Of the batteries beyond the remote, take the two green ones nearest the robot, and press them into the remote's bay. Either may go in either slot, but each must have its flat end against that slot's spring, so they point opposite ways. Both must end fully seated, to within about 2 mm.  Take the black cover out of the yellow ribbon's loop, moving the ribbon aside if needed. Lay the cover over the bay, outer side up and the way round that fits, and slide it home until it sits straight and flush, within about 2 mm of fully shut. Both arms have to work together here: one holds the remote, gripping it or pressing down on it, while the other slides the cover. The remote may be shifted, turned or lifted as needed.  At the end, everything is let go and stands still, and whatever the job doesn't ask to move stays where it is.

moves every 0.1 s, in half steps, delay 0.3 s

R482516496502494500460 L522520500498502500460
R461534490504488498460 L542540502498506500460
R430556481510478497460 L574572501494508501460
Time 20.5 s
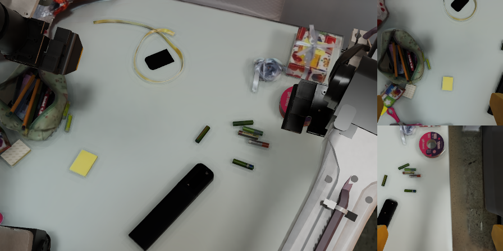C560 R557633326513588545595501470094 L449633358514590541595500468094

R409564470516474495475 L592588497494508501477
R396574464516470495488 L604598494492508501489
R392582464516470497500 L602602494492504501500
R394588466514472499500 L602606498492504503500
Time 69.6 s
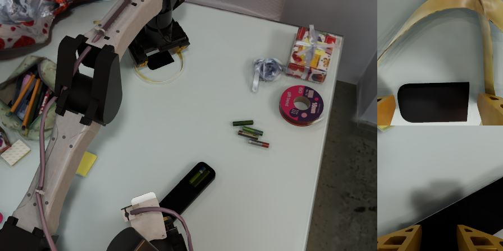C560 R486704313475567569593497537030 L487708414495599511589499546072

R499508494 L500504498
R499508494 L500504498
R499508494 L500504498
R501508494 L500504498
R499508494 L500504498
R499508494 L500504498
R499508494 L500504498498500500482
R501508494 L500504498498500500482
R499508494 L500504502500498502491
R499508494 L500504504502498502495
R499508494 L501502506502498502495
R499508494 L501504506502498502495
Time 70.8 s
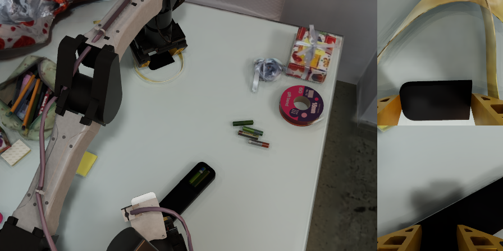C560 R486704313475567569593497537030 L487708413496599509589500546060

R501508494 L501494508504498500505
R501508494 L501486508506498499500
R499508494 L503458510510500497500
R499508494 L505432514516500495500
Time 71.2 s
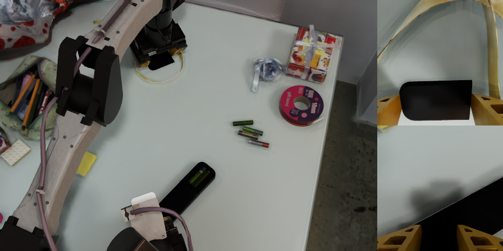C560 R486704313475567569593497537030 L487708413495600509589500546060

R499508494 L516398497521520490500
R499508494 L528364479527542487500
R499508494 L542368436521584486500
R499508494 L557386406517620484500
R501508494 L569418377509644487500
R499508494 L574444364503658490500
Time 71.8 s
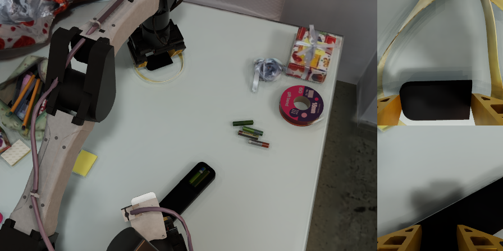C560 R486704313475567569593497537030 L487704410498599512593498537060

R499508494 L574454364505662489500
R499508494 L572450369507664487500
R499508494 L572444371511664485500
R499508494 L572442371510664483500
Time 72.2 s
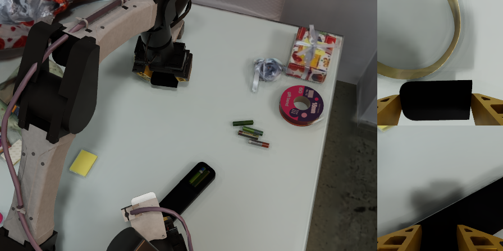C560 R486704313475567569593497537030 L493699390508599506596494472060

R499508494 L568446367509664485500
R501508494 L566452369508664483500
R499508494 L562456370508662483500
R499508494 L558458370506660481500
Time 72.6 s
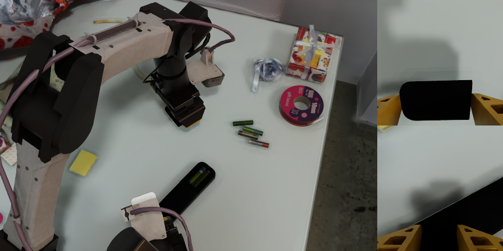C560 R486704313475567569593497537030 L501698367510599492546489412060

R499508494 L550470393506636481500
R499508494 L542484416506612479500
R501508494 L528496453506570481500
R501508494 L518502480506538481500
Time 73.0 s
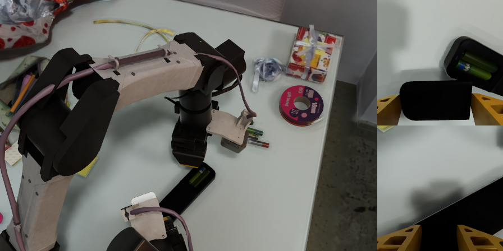C560 R486704313475567569593497537030 L509699343500599483459484410060

R499508494 L514488495506518483500
R499508494 L509484493503510490500
R499508494 L507482491501506492500
R501508494 L507482491501504492500
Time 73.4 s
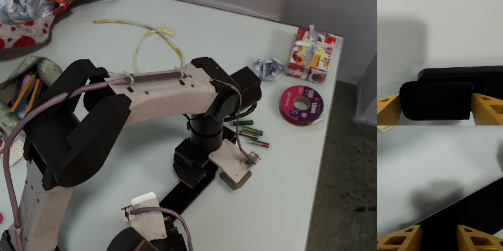C560 R486704313475567569593497537030 L511703339500599484436487424060

R501508494 L507482491501504492500
R499508494 L507482491501504492500
R499508494 L507482493501504492500
R499508494 L507484493501502494500
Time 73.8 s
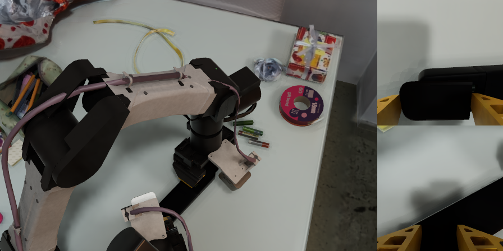C560 R486704313475567569593497537030 L511703339500599484435488425060

R499508494 L510484495501502494500
R499508494 L510484499501500494500
R499508494 L508486501
R501508494 L504490504
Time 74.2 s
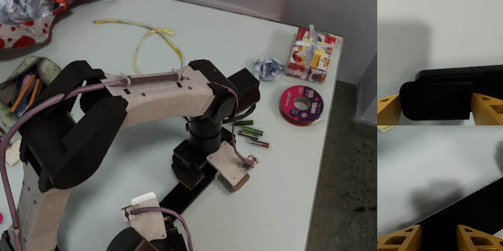C560 R486704313475567569593497537030 L511702337500599484433488426060

R499508494 L502496504
R499508494 L502498504
R499508494
R499508494
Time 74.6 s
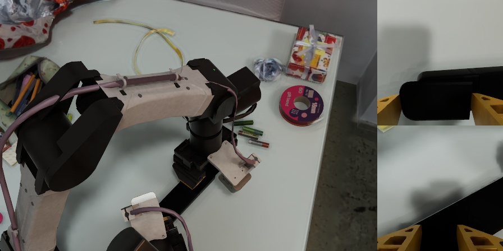C560 R486704313475567569593497537030 L512701337502599484433490426060

R499508494
R499508494
R501508494
R501508494 L499500506500496500500
R499508494 L497502510500492500500
R499508494 L497504508500494500500
R499508494 L497506506498494502500
R501508494 L496508504498494502500
R499508494 L496510504498494502500
R499508494 L494512505496494504500
R499508494 L494514505496496504500
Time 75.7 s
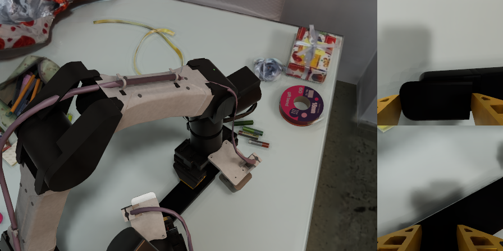C560 R486704313475567569593497537030 L512701337503599485433491426060

R499508494 L494514505496496504500
R501508494 L494516503496496504500
R501508494 L494516503496496504500
R499508494 L494516503496496504500
R499508494 L494516503496496504500
R499508494 L494516503496496504500
R499508494 L494516503496496504500
R499508494 L496512502
R499508494 L498506502
R499508494
R499508494
R499508494
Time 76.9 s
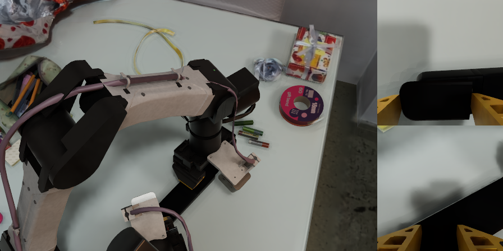C560 R486704313475567569593497537030 L511702338501599483435488425060

R499508494
R499508494
R501508494
R499508494
R499508494 L500500500500500500517
R499508494 L500500500500500500517
R499508494 L500500500500500500510
R501508494
R501508494
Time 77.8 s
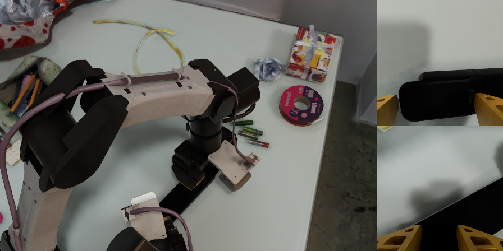C560 R486704313475567569593497537030 L511703338501599483435488425071

R499508494
R499508494 L497500492
R499508494 L493502487
R499508494 L488502481
R499508494 L482502476
R501508494 L484496475
R501508494 L481494474
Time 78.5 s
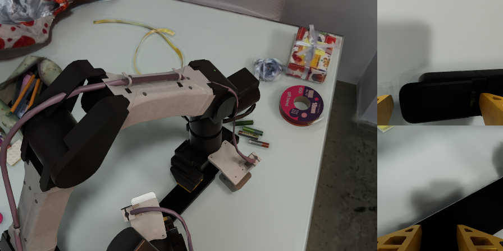C560 R486704313475567569593497537030 L511704338501599483435488425075

R499508494 L479496472
R499508494 L477498472
R499508494 L482498476
R501508494 L486496479
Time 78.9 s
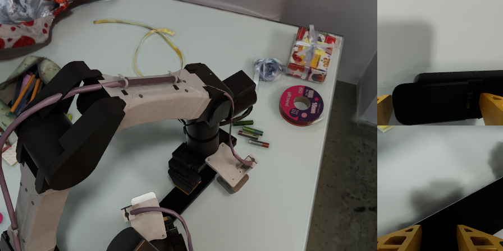C560 R486704313475567569593497537030 L510704337503599484436490424075

R501508494 L490496483
R499508494 L491496485
R499508494 L491496485
R499508494 L493496487
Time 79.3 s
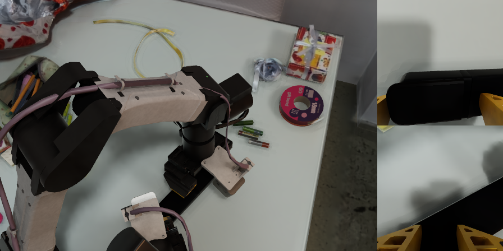C560 R486704313475567569593497537030 L509704336502599483436488424075

R499508494 L497498488
R499508494 L499498492
R499508494 L500496496
R501508494 L500496496
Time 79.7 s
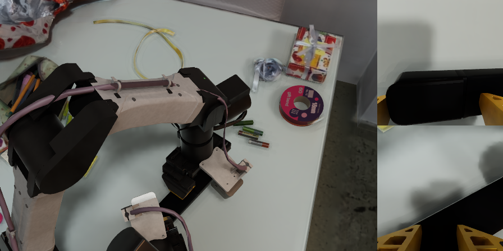C560 R486704313475567569593497537030 L508704334502599484436489424076

R499508494 L502496496
R499508494 L500496496
R499508494 L500498498
R501508494
R501508494
R499508494
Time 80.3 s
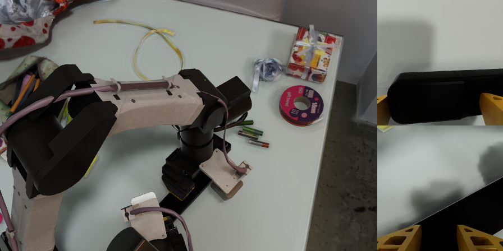C560 R486704313475567569593497537030 L508703334502599484436489424076

R499508494 L500500498500500500514
R499508494 L500500498500500500514
R501508494 L504500502500500498507
R501508494 L503500508
R501508494 L503502508
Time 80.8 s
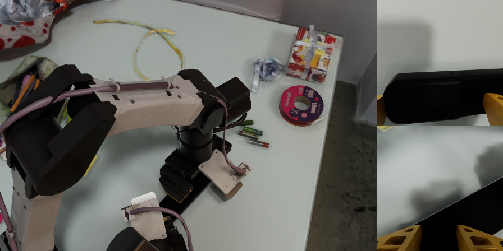C560 R486704313475567569593497537030 L507703333501599483435488425086

R499508494 L501502508
R500502498498500502500 L503492510504500498500
R500496502500500502500 L505482510506500495500
R496488502503500506500 L509470511509500493500
R492480505505500510500 L511460513511500489500
R489472507507500513500 L508444523513494489500
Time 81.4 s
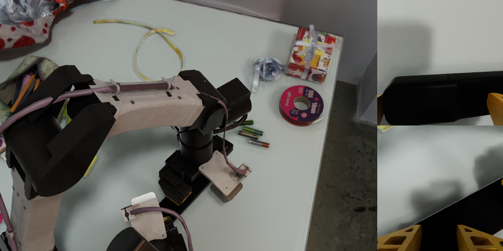C560 R486704313475567569593497537030 L508703333502598483435488425089

R487466509509500515500 L503434530515486491500
R490446499509500513500 L491414551516464498500
R491426491509500513500 L481396576516444504500
R493390471514502517500 L481408580517442506500
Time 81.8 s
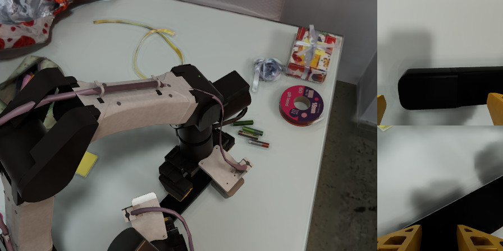C560 R486704312474568569593498537030 L508696333507599487435494424089

R488360459518504522500 L484428570516448504500
R478350476523510534500 L490458545513466505500
R475358492526516540500 L495476531510480503500
R481396508521518534500 L498486524508488501500
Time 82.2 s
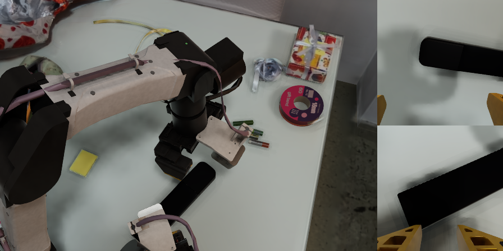C560 R492700302477574563590491543030 L505682341506600493456496410089

R477418516519516532500 L500488522508492499500
R478430520517512531500 L500488520508494499500
R477436516515508527500 L500488520508496499500
R477438516514506525500 L500490516506496499500
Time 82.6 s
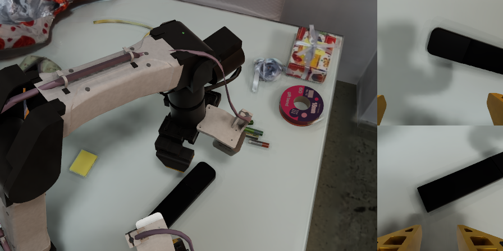C560 R491691299475571566591494541030 L505681343505600494462497407089

R477440514514506523500 L501494512
R481450512512504519500 L501498506
R489468509507502511500
R494484505505502506500
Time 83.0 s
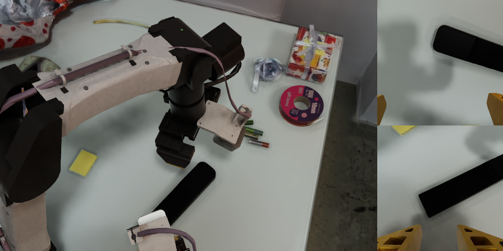C560 R490686300473566570593499537030 L505680345506600497464499407089

R496494502
hold
hold
hold
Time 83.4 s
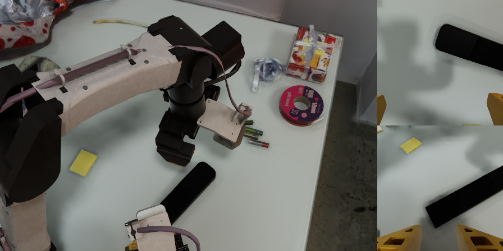C560 R489682301471563572593502536030 L505679345505600498465500406089

hold
hold
hold
hold
hold
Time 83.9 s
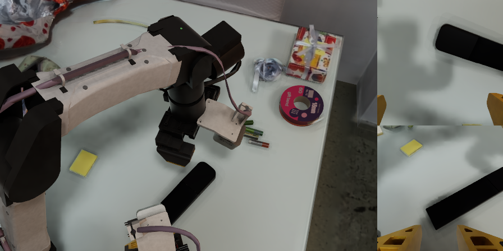C560 R489682301471562573593502536030 L505679345505600498465500406089

hold
hold
hold
hold
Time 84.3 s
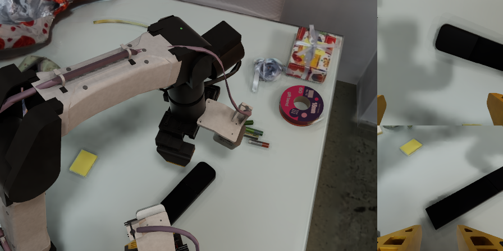C560 R489682301471562573593502536030 L505679345505600498465500406089

hold
hold
hold
hold
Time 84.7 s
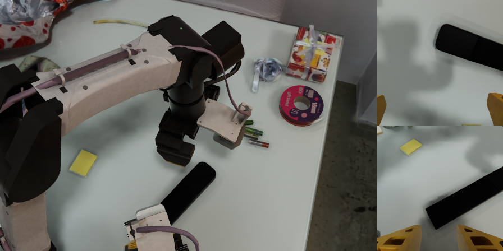C560 R489682301471562573593502536030 L505679345505600498465500406089

done
